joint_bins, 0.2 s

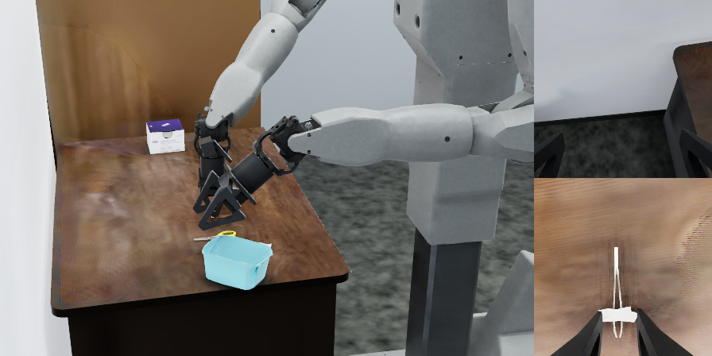R joints -43 -31 88 61 62 35 41, 529 -174 22, 0 1 -100, 7 100 1, 26. L joints -6 9 0 -97 0 40 0, 598 290 240, 79 8 -61, -1 -99 -15, 89. Torso joints -65. Base. Camera 713 1591 883, -16 -90 -40, -98 18 0

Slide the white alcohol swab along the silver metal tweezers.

127 128 127 129 127 129 129 62 128 128 128 128 128 128 128 252 128 128 128 128
